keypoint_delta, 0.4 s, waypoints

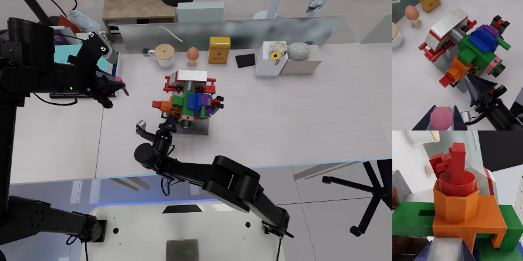R -84 667 331, 22 7 97, 32 -95 -1, 25. L -187 421 305, 56 70 45, 64 -1 -77, 15. Camera 793, 1 92 39, 100 -1 0

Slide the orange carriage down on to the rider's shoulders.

R508513502520467499496512499 L500500499490499513509499490
